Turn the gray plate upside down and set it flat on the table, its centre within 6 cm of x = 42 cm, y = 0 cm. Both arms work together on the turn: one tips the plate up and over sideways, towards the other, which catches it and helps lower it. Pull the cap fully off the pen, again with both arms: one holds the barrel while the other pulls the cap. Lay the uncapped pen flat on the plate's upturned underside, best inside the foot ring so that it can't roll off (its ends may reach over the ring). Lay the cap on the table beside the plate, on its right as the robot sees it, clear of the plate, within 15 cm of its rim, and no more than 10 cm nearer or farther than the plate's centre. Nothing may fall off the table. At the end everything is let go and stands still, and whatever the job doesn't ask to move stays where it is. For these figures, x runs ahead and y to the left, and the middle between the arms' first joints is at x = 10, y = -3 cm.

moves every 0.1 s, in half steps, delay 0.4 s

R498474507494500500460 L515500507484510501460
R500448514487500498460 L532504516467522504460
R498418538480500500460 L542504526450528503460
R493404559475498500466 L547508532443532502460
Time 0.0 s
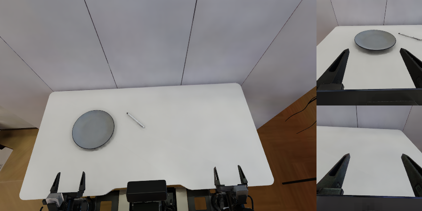C561 R571694282495501600600497505098 L406693276496501600600501504098

R480410586472490497478 L536512543438526496472
R471418600473486498491 L524516551432518490488
R441444606475474497500 L503522564432510482500
R429456608476472495500 L480524575434500475500
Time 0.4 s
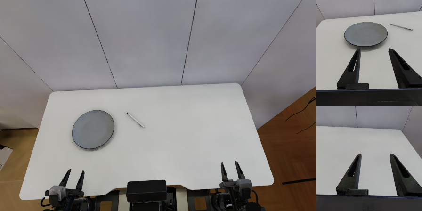C561 R570681288494513599600498507041 L414692280514524596599503485039

R408476600477468494500 L448532581437484463500
R399486594479468495500 L435534582443482455500
R387504581480468494500 L412542576450476448500
R384512576483468494500 L402544572457474447500
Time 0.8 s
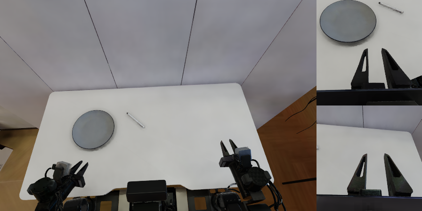C561 R562668307482529594598498519032 L416693290526556579597486478027

R376524564485468493500 L396552562464474443500
R374528557485470493500 L396556556473476440500
R370538544486472491500 L403566549477478436500
R371544539486472491500 L411572546481482435500
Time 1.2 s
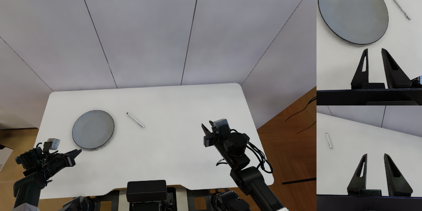C561 R542667324465542584592499539032 L402697304537567564589454497027

R372554529487474490500 L437568538486490445500
R375558526489476491500 L458564532490494455500
R377568519489476491500 L484540518493498473500
R381572517487478490500 L496522507495498489500
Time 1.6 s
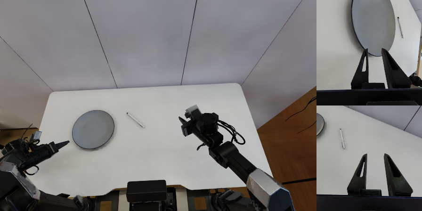C561 R518674334453551572584499555032 L385705314553557563564424513027

R387584515487482490500 L501504501
R392590515489484488500
R405598517489486488500
R416602520490488490500
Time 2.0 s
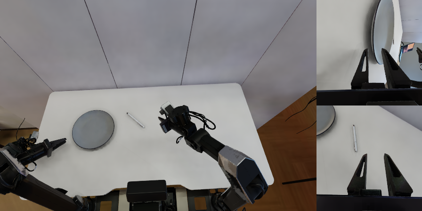C561 R496686339447560560575500566032 L379713318562548562548414519027

R440588519492494491500
R457574516493496493500
R476536509
R489508503
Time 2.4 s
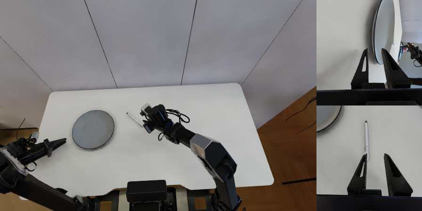C561 R478704343447568551569500572032 L379713318562548562548414519027

R494492497
R494490497
R496492496
R496492496
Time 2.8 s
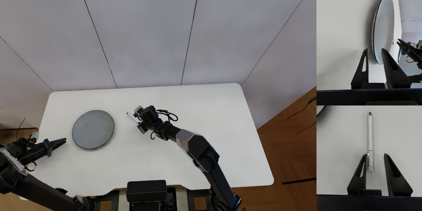C561 R474714346449571548568500573032 L379713318562548562548414519027

R496492496
R496492496
R496492496
R496494496
R497494497
R497496497
R497496497
R497496497
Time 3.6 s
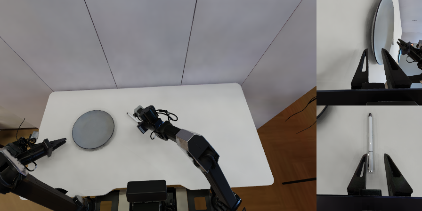C561 R473714346448571548568500573032 L379713318562548562548414519027

R497496497
R497496497
hold
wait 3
R484514510 L514510514
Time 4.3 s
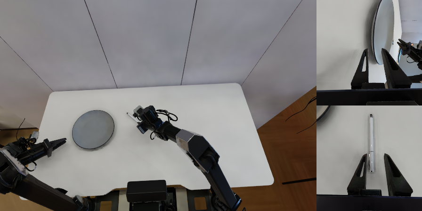C561 R473713345448571548568500573032 L379713318562548562548414519027

R469530519500496500500 L529520527
R458546526 L540524533
R458554526 L542522532
R470544521 L533518526
R477534517 L527516519
R490520510 L514510509
R496508504 L507504502
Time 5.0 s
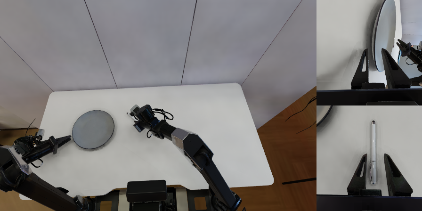C561 R466719349447570547567500574032 L384717324561548563547414520027

R500506500 L503502500
R500506500
R500506500
R501506499
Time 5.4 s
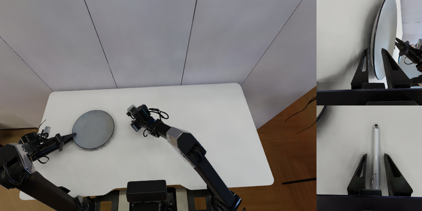C561 R463722351447570547566500575032 L388718327562547563547414519027

R501506499
R500506500
R501506499
R501506499
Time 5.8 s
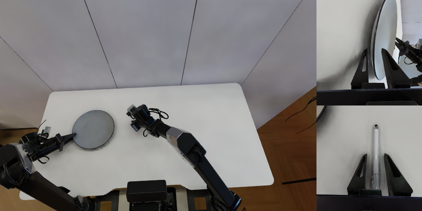C561 R463722352446570547566500575032 L388719327562548562547414519027

R501506499
R501504499
R501506499
R500504500
R500504500
R501504499
R501506499
R500504500
R500504500
R501506499
R501506499
R500504500
R500504500
R501504499
R501506499
R501502499499498499467 L499500499500500500473
R500500500500498500467 L499500499500500500473
R507474496500500500481 L497500500500500500486
R513448493500500500493 L499496501
R525438457500488500493 L500496500
R530436427503476503493 L500496500
R540464392501466501493 L500496500
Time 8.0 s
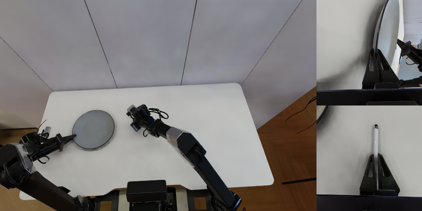C561 R463722351447571546566501575008 L387719327561549562548415520004

R542490376501460501493 L500496500
R545506368499458499493 L500496500
R546506369499458499493 L500496500
R542502371500458500493 L500496500
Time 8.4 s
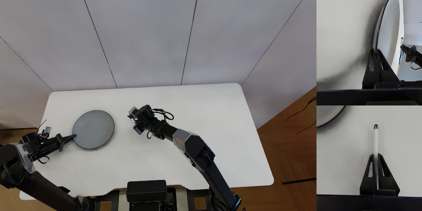C561 R468712339440570538554500584008 L388720326561549562548415520004

R542500371500458500493 L500496500
R542502371500458500493 L501496501
R542500374501458501493 L501496501
R532520406500470500493 L501496501
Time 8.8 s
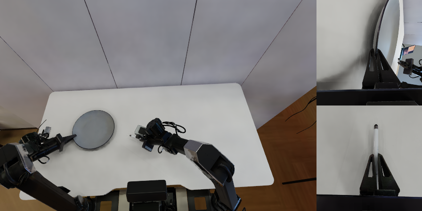C561 R476713313432571519527500596008 L388720326562549562548415520004

R522540440500482500493
R512546472500492500493
R507542487
R501522499
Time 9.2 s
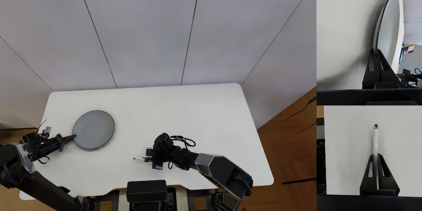C561 R483714290429571500500500600008 L388720326562549562548415520004

R500508500
hold
hold
hold
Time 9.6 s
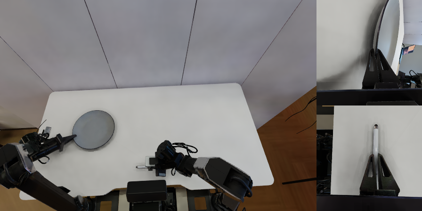C561 R485722287429571498497500600008 L388720326562549562548415520004

hold
R500500500500500500540
R500500500500500500540
R500502500500500500539
R500500500500500500520
R500500500500500500507
hold
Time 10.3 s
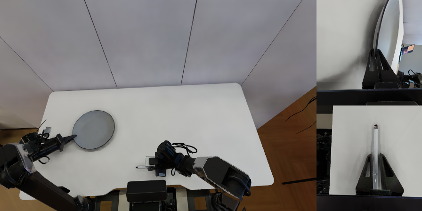C561 R485722287429571497497500600035 L388719326562549562548414520004

hold
hold
hold
R508476500 L503478500504500513496
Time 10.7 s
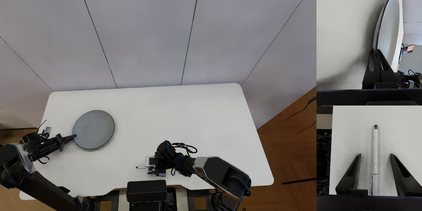C561 R485722287429571498497500600055 L388719326562548562547414520004

R514452500 L507456502507500524496
R504416524503504509500 L520438503511502537496
R492396549502508517500 L532432505513502543496
R470404579504514527500 L545432507515502547496
R454416600506518533500 L552430508516504548496
R446430608505518534500 L559428510516504548496
R444434609504518533500 L563428511516504548496
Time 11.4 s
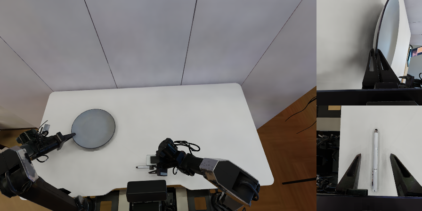C561 R485710289427568497497501600055 L390712327551558564563425518004

R446434611505518534500 L568428510516504548496
R446432608504518535500 L569428508516504548496
R450436604504518533500 L572432506516502548496
R453440598504516530500 L572436503516502548496
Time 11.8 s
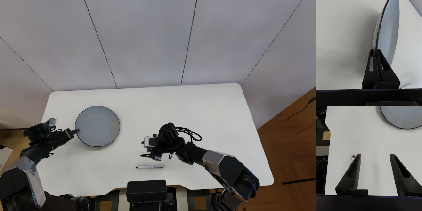C561 R475694307414550507508499600055 L400701328532567567583446514004

R463454577504512524500 L571444499515504547496
R472466560502510517500 L568452496513504546496
R488484534500506508500 L567458491512502544496
R498494518 L568462490510502545496
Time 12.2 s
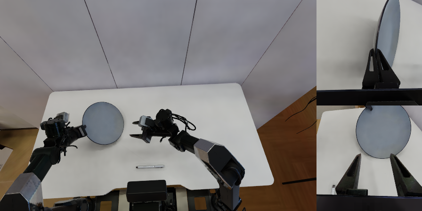C561 R465681325406529518519500598055 L413689329510569572596474511004

R503500509 L571466490512502547496
R504498507 L572472491510502548496
R503500506 L574478490510500548496
R503500506 L574482490510500548496
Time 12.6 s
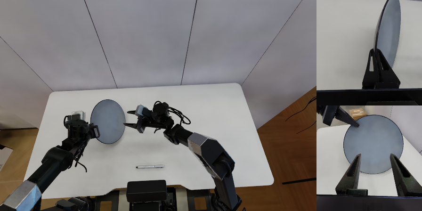C561 R461677332405521521522500598055 L425681326490564577599503510004

R503500506 L577490490512500550496
R503500506 L577494490512498550496
R503500506 L579502490513498551496
R503500506 L582506490512500553496
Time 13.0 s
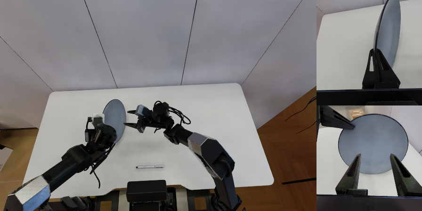C561 R461677332405521521522500598055 L438676323473553580595531511004

R501500504 L572510491510502548496
L564512494509502541496
L538510499507500527496
L521506505504502516496
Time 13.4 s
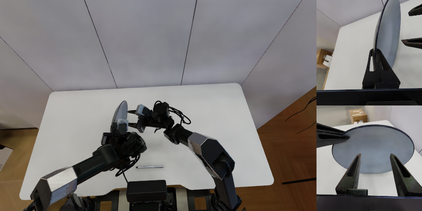C561 R461677333405521522522501597055 L451675320459538583582555515004

L507502504504500507496
L501500504504500504496
L501500504504500507496
L503500506504500507496
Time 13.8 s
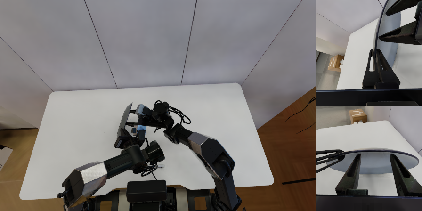C561 R461677333405521522523501597055 L459676319455529584573567516004

L501498504504500504496
L501500504503500506496
L501500504504500507496
L501500504504500507496
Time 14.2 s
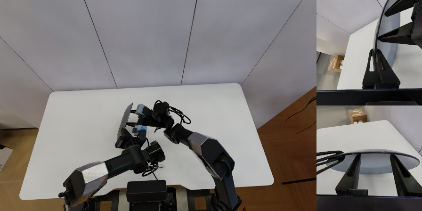C561 R461677333405521522523501597055 L459676319455529584573567516004

L501500504504500507496
L501498504504500504496
L501498504503500506496
L501498504504500507496
L501500504504500507496
L501500504504500507496
L501500504504500507496
L501500504504500507496
L501500504503500506496
L501500504503500506496
L500500503503500506496
L500500503503500506496
L500500503503500506522
L501498504504500504522
L500500503503500506517
L500500503
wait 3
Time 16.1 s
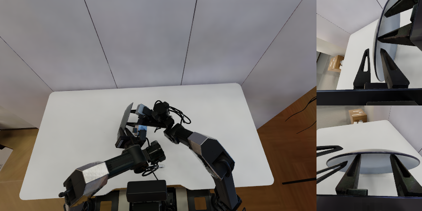C561 R461677333405521522523501597055 L459676319455529585573566516025

L510488490503518506500
L522478476503536503500
L502468465504548493500
L478464463503552489500
R521506493 L454472464503558492500
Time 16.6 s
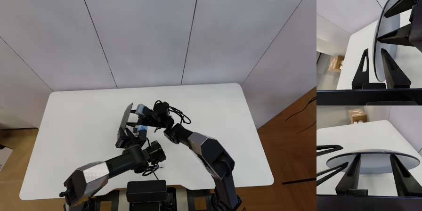C561 R461677333405521522523501597055 L461677320457527586570570513025

R543514490 L438476465506560492500
R570532486 L433480465503558489500
R582540485 L433486465500550489500
R589558483500502497500 L458504465489544491500
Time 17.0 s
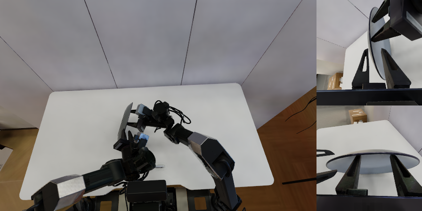C561 R462677333405521522523501597055 L463674315487529595570570488025

R587566483 L475520466482540493500
R578576483 L498540466472538497500
R570582483 L509552466468532498500
R558586488500502497500 L520560466463530499500
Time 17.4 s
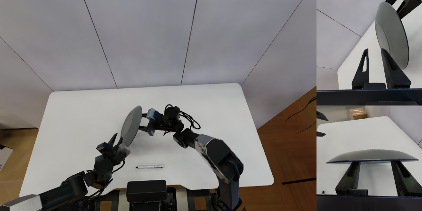C561 R476685330405521522523501597055 L455674308528533590563565457025

R550590491 L525564468462532501500
R537580492497502491500 L526568469460532502500
R528572495495500486500 L527568471459530503500
R518554496496500484500 L527570471459532503500
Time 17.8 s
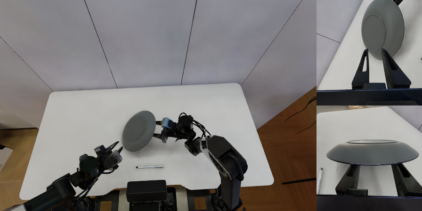C561 R489700326405522522523500597055 L458683300552549570548551429025

R516546496496500484500 L529572469459532503500
R511540497496500484500 L529572472459532503500
R510536499496500487500 L530574471459534503500
R517520500499500493500 L519570482472522505500
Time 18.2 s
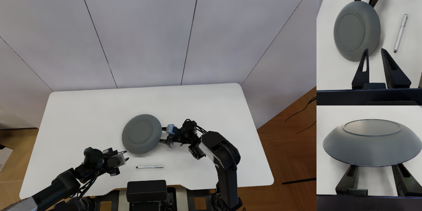C561 R495714325407530522523501597055 L465695292566564539528528408025

R527510496499500496500 L509570492483510505500
R537500495 L503544497491504503500
R541498491 L499522499
R545492490 L499506501
